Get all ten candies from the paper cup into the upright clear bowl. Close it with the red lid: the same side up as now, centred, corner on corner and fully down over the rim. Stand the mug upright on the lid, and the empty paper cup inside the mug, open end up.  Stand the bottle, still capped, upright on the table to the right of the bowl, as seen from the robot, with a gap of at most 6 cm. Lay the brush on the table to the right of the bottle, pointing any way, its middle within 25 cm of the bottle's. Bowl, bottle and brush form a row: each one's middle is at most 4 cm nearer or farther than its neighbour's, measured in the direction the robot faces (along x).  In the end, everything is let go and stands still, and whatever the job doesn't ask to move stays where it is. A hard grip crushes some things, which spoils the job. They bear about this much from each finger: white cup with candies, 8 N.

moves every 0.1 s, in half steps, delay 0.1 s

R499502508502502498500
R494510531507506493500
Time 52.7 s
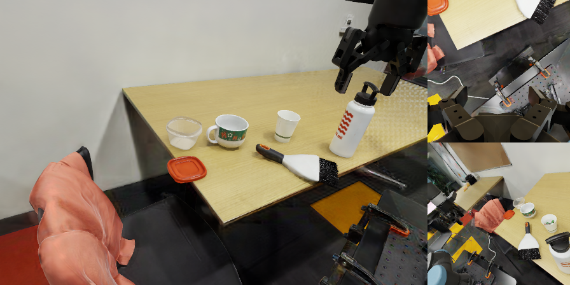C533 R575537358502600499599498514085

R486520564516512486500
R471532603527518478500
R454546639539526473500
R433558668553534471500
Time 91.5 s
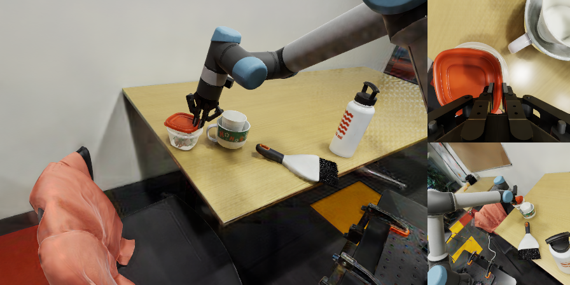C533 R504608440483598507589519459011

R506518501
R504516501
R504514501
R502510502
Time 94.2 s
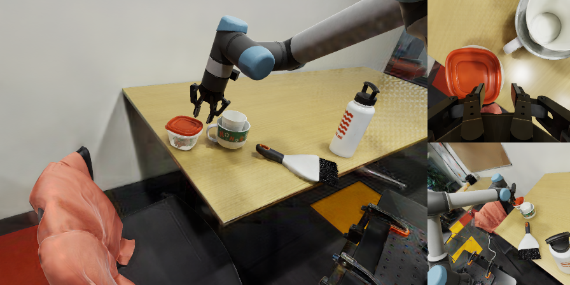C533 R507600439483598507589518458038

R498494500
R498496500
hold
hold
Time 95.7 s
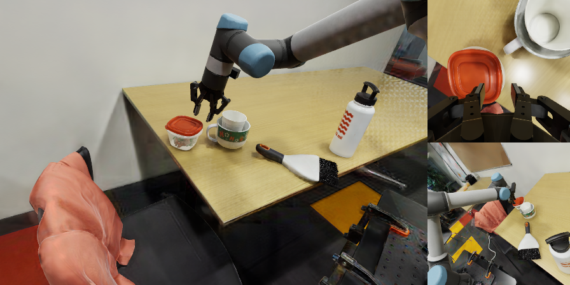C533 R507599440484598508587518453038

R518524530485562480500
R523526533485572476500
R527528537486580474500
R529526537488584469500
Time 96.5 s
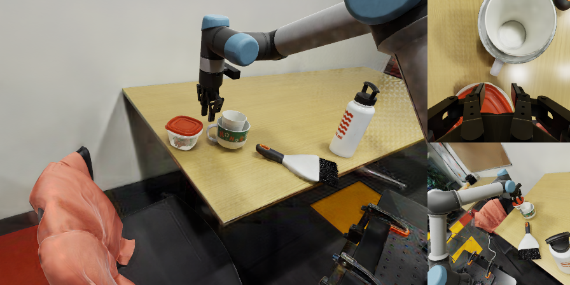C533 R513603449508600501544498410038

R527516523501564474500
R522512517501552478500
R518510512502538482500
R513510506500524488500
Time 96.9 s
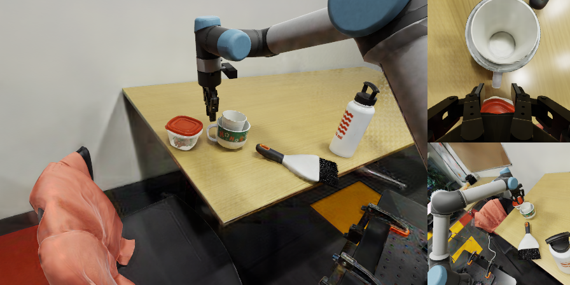C533 R516604452518598499519495402038

R508508503499514492500
R506508499499506496500
R504508499
R504508497
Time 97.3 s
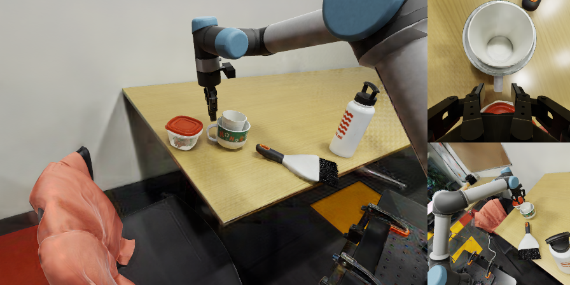C533 R516604452521598498514495401038

R504508497
R502506498
R502504498
hold
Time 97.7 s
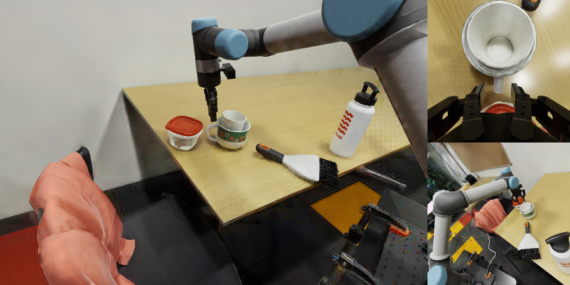C533 R517605452521598498513495401038

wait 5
R500504502
R502510502500502500500
R504522501
R506532501500504500500
R508538501
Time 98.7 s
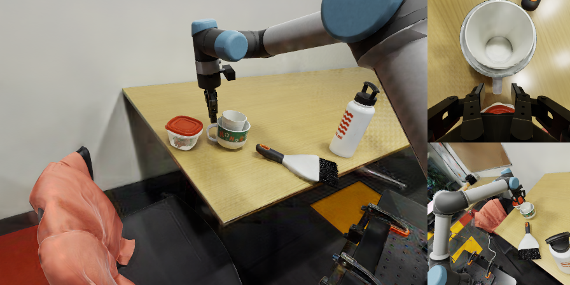C533 R517607452521598497513494401038

R510544501
R510544503
R510546503
R510542503
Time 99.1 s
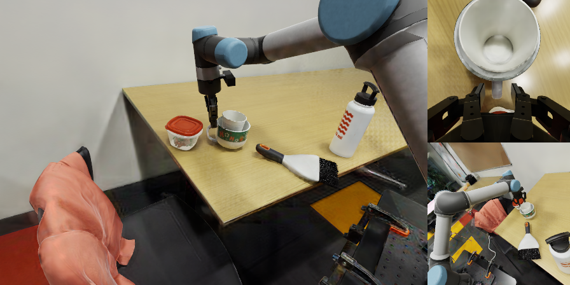C533 R518612452521598497513494401038

R508538503
R508530501
R506524501
R504516501
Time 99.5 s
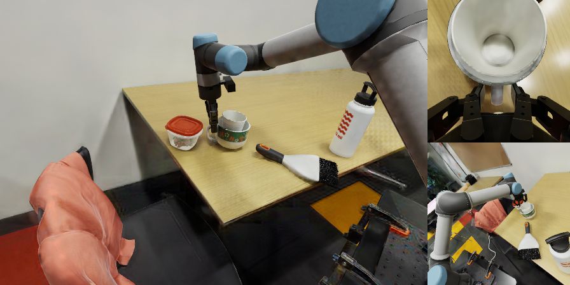C533 R519616452521598497512494401038

R503510504
R503506504
R503504504
R503502504
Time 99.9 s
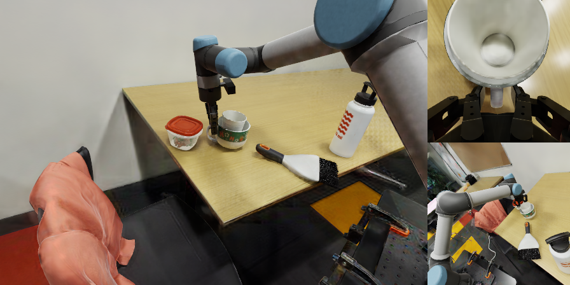C533 R519617452521598497512494401038

R503502504
R503502504500500500462
R502504502500500500462
R500502502500500500462
hold
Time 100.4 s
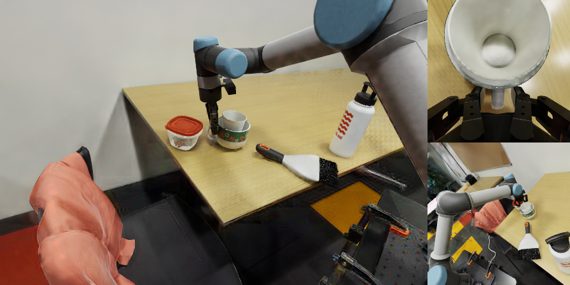C533 R519618452521598497512494401029

R500492500500500500471
R500482500500500500484
R500460500500500500484
R500436500500500500484
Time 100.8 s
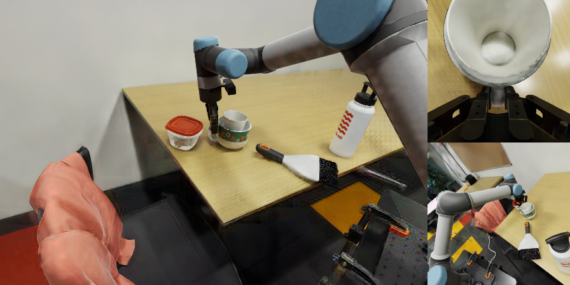C533 R520618452522598497512494401016

R498406502502492500490
R496384503502486502490
R497370504502472502490
R497362504502462502490
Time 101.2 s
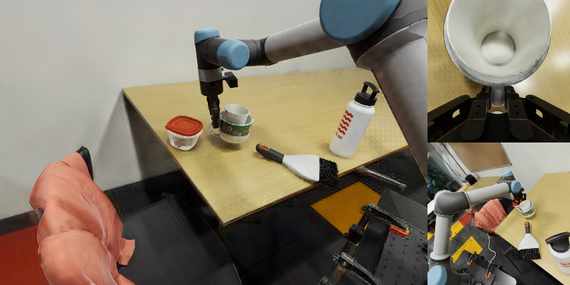C533 R520608452522598497516494401016

R496366503502456502490
R496370503502454502490
R496390503502462500490
R494410501502468500490
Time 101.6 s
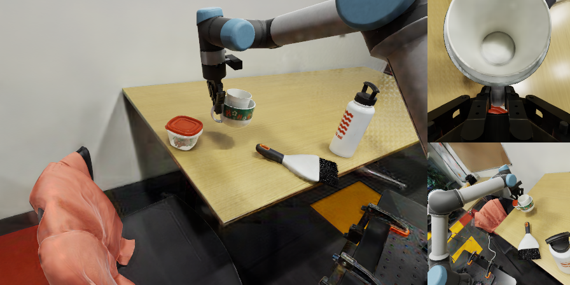C533 R520595452522598501533493406016

R494434501502480500490
R494452501502486502490
R496466501502492502490
R496474501
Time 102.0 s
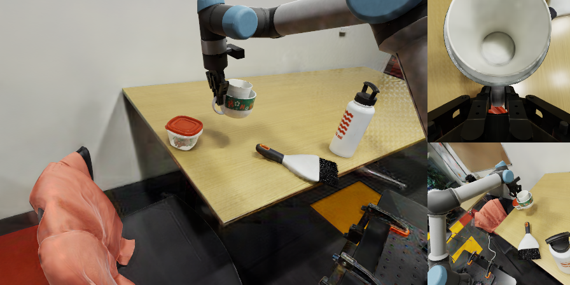C533 R520589452522598502540493409016

R496478501
R496480501
R496484501
R496488501
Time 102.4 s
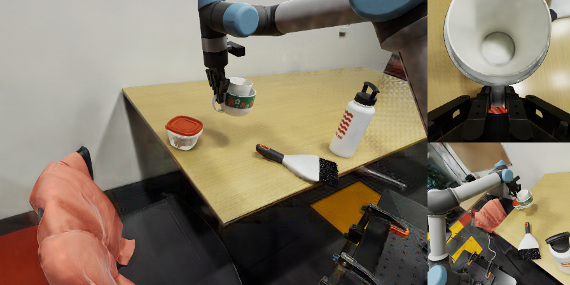C533 R520588452521598503541494409016

R498492500
hold
hold
hold
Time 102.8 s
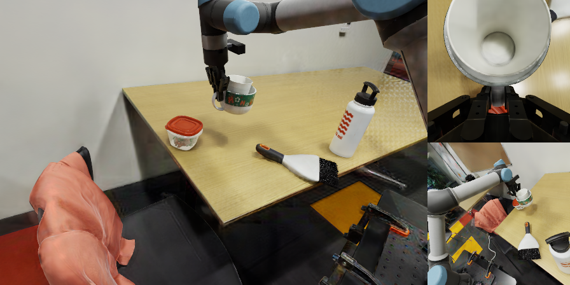C533 R519586452521598504542495409016

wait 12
R450508484500494500490
R337518445500476500490
R234532393500460500490
R255528399500462500490
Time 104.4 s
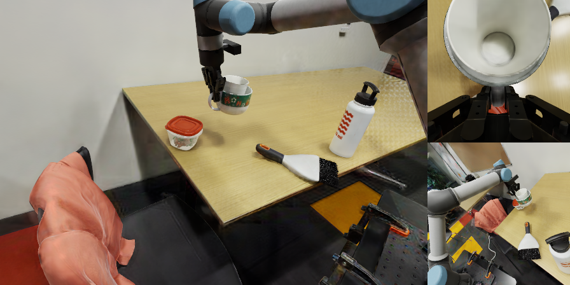C533 R509588449521598505546494411016

R312522416500470500490
R340520416500474500490
R395514441500482500490
R430508459500488500490
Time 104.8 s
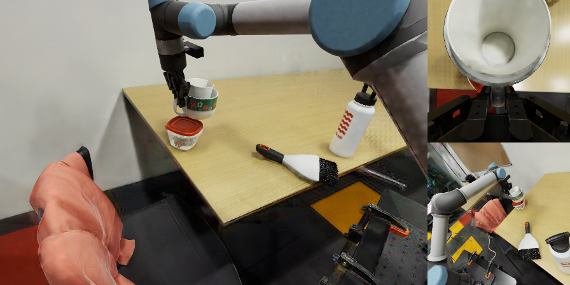C533 R485591438520598507557494418016

R458504475500492500490
R478502487
R489500493
R495500495
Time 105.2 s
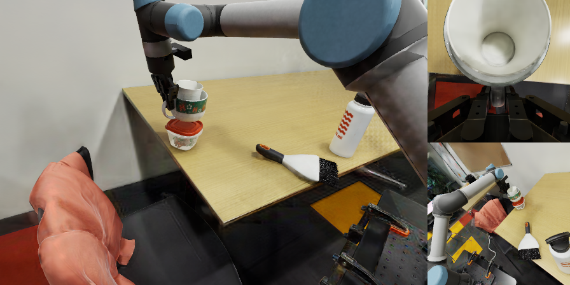C533 R480591436520598508560495420016

hold
hold
hold
hold
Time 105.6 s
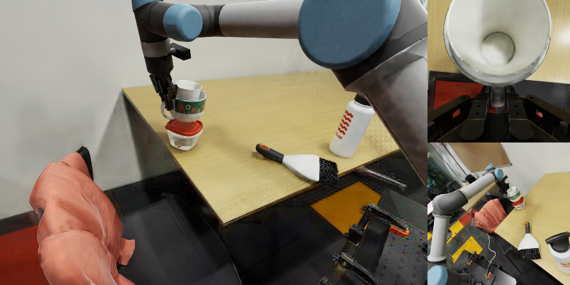C533 R480592435520598508560494420016

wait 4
R500496502
R500496502
R500496502
R500502502
R500508502
R500518502
R500528502
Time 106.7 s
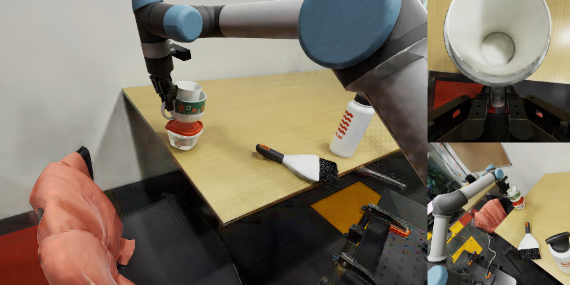C533 R480592435520598508560495420016

R500534500
R500540500
R500540500
R502538500
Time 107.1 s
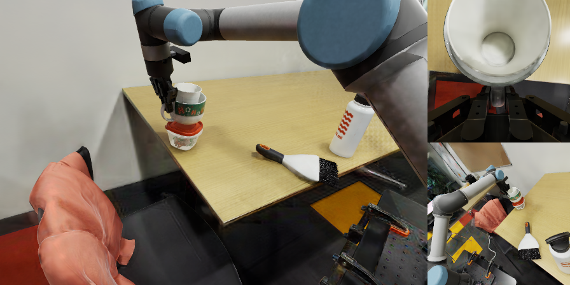C533 R479594435519598509560495420016

R502534500
R502530500
R502524498
R502520498
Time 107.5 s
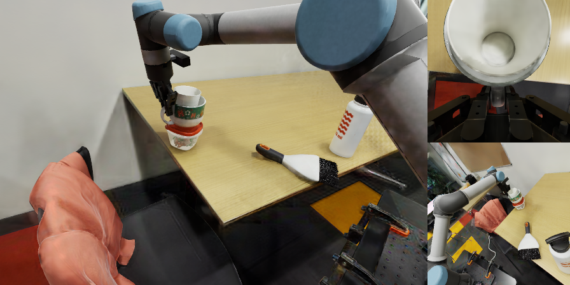C533 R479597435519598509560495420016

R502518498
R502516498
R502516498
R502514498
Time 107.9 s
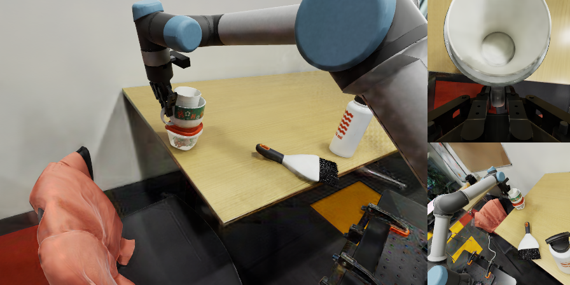C533 R480597435519598509560495420016

R502510500500502498522
R500504500500502498522
R500500500500500500522
R498498500500500500522
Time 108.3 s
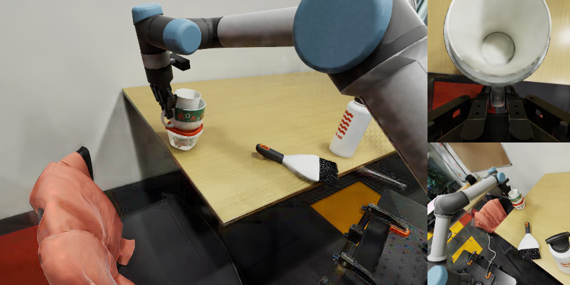C533 R480599435520598508560495420018

R496484499500500500521
R494470497500500500505
R487438494
R481410492
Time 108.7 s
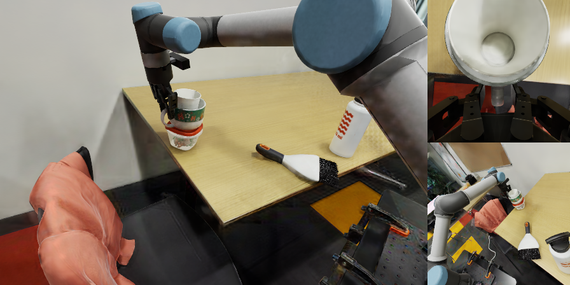C533 R479597435520598508560494420038

R489384493500504502513
R497368496503508504513
R510380499503512504513
R520398499503514506513
